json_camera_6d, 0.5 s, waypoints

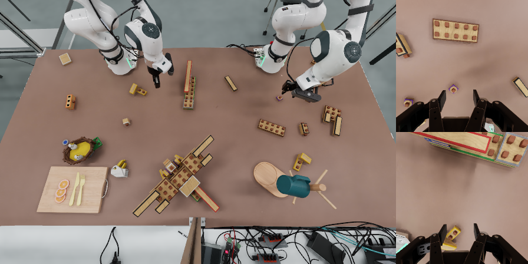R -252 -298 971, -18 31 93, 24 93 -26, 60. L 500 -210 890, -8 18 98, -95 -31 -2, 59. Camera 939, -2 -34 -94
{"right": {"position": [-0.252, -0.298, 0.971], "rotation": [0.953, -0.180, 0.244, 0.243, 0.934, -0.262], "gripper": 0.060}, "left": {"position": [0.500, -0.210, 0.890], "rotation": [-0.303, 0.933, -0.197, -0.950, -0.312, -0.018], "gripper": 0.059}}

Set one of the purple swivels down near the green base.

{"right": {"position": [-0.341, -0.284, 1.000], "rotation": [0.879, 0.470, 0.082, -0.429, 0.853, -0.296], "gripper": 0.059}, "left": {"position": [0.544, -0.232, 0.972], "rotation": [0.358, 0.930, -0.081, -0.928, 0.345, -0.138], "gripper": 0.059}}
